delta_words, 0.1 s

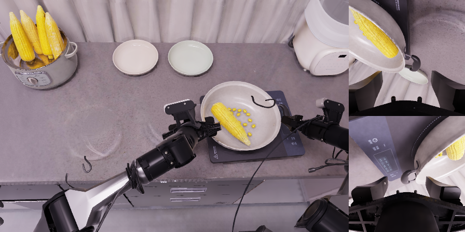R 410 700 366, -30 70 65, -92 -38 -2, 80. L 80 658 330, 27 73 63, -93 38 -4, 79. Camera 847, 2 88 48, 100 -2 0

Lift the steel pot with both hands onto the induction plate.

R left 8 up 3 near 3 ccw 1 tipleft 2 open 1 L left 9 up 24 away 11 tipaway 6 open 1
